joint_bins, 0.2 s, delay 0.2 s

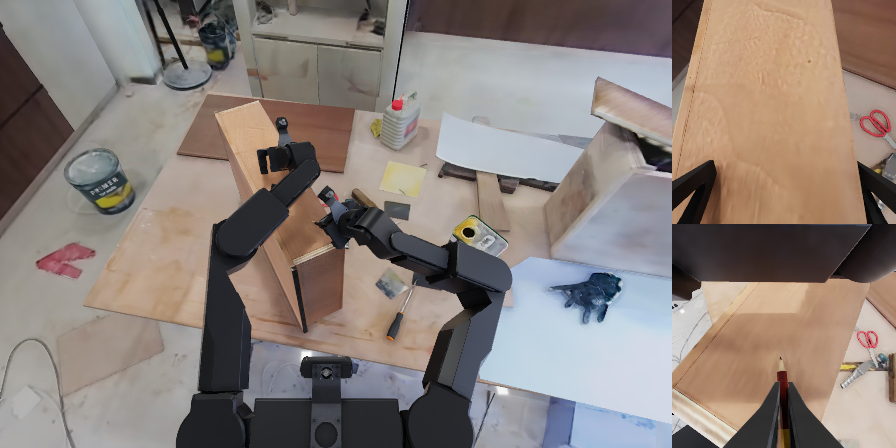R joints -87 26 60 -109 -82 -26 70, 455 15 488, 46 64 -62, 81 -58 0, 6. L joints 105 -1 -112 40 90 59 -68, 704 153 450, 54 46 -71, 42 -87 -24, 99. Camera -88 -12 1278, 57 -1 -82, 0 -100 1

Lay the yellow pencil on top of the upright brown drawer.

129 130 134 126 127 127 122 0 128 128 128 128 128 128 128 249
